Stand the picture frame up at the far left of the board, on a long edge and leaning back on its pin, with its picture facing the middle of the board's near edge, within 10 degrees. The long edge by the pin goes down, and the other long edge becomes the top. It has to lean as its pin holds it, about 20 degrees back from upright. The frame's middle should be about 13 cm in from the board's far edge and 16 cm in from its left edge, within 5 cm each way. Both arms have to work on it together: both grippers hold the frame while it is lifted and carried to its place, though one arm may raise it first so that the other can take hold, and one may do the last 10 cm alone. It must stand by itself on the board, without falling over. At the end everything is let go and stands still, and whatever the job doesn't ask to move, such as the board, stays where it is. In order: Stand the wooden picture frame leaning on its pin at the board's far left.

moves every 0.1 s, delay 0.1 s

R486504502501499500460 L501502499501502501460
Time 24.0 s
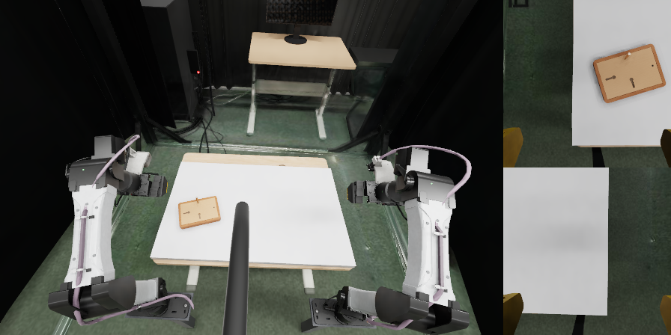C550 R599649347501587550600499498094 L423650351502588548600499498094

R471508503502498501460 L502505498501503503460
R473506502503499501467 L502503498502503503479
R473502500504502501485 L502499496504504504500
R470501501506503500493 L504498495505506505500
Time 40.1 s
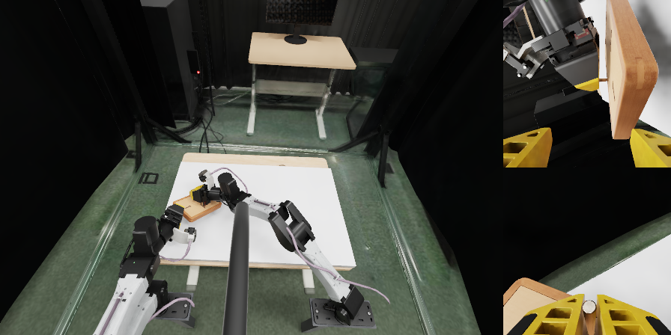C550 R442701380403518517524548584007 L443690352525538589473591469053

R500503500 L508533502492501497500
R500502500 L509526503495501498500
R500502500 L508524504495501499500
R499502496 L508526500494502499500
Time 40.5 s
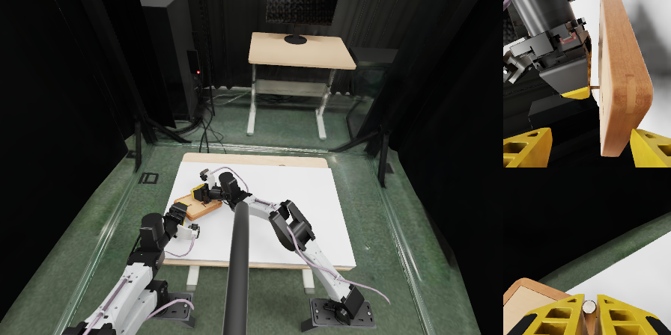C550 R444701382404519520526548584007 L444694355526539589475591468053

R496502492499497500494 L507524496494502499500
R494501489498496501494 L508523495494502499500
R494501487498495501494 L509523496494503499500
R493501486498495501494 L510523497494503499500
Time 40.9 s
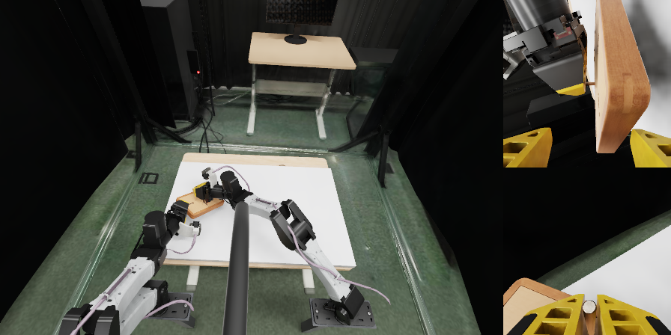C550 R445701385405519523530546584007 L444695359524538589476591467053

R492501484498494501494 L510524497494503499500
R491500482497494502494 L510523494494503499500
R489500479496493502494 L509522492493503499500
R488501477496492502494 L508521489493504499500
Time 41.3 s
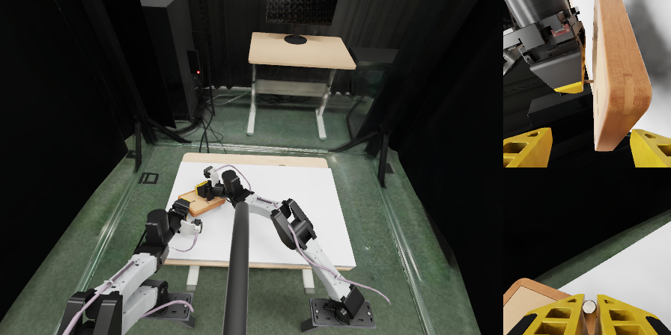C550 R446702387405520526532544584007 L445696361524538589476592468053

R488501477496492502494 L509520489493504499500
R488500477495492502494 L509520489493504499500
R488500477496492502494 L508520489493504499500
R488500477496492502494 L509520489493504499500
R488501477496492502494 L509520489493504499500
R488500477496492502494 L509520489493504499500
R488500477496492502494 L507518484493504500518
R488501477496492502494 L505515479493504499518
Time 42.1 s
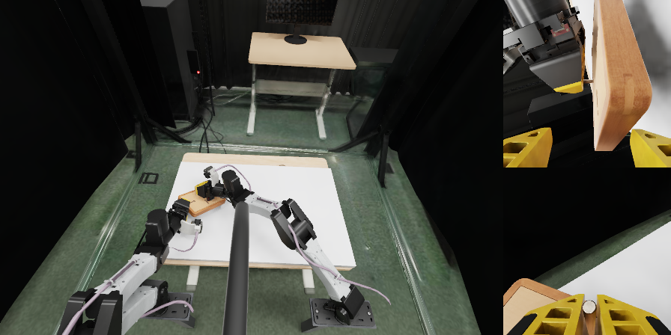C550 R445701385405519523529545584007 L445698360524540588476591465061

R491502483497494501494 L504509475495504499509
R505504507 L502500476499504499500
R515505527501508498494 L503504480499503500500
R518506534502510498494 L502507483499503500500
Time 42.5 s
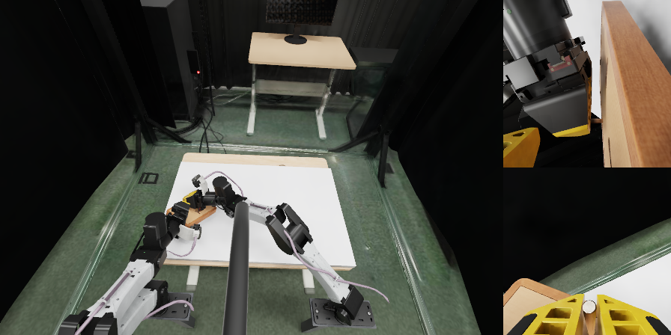C550 R438700372402517509516550585007 L445696355526541587476590464070

R514505526502509498494 L501511483497503501500
R505505512502505498494 L500512483496503501500
R498505499 L501511485497503501500
R496504494 L501509486498503500500
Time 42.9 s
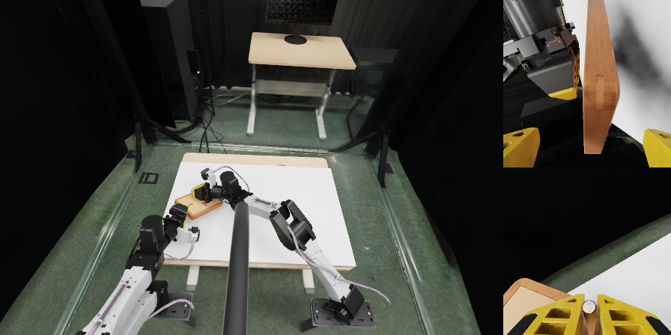C550 R444700382403518519525549584007 L444695351526542587476590463070

R495503493 L501509486498503500500
R496503493 L501509487498503500500
R497502495 L502510489498503501500
R499502498 L503512492497503501500
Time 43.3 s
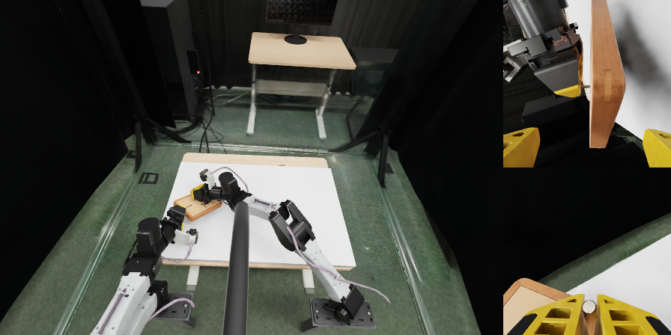C550 R443701380403518517524548584007 L444693349526541588476591465070

L503512493497503501500
R501502501 L503513494497503500500
R501502501 L503512494497503500500
R501502501 L503512494497502500500
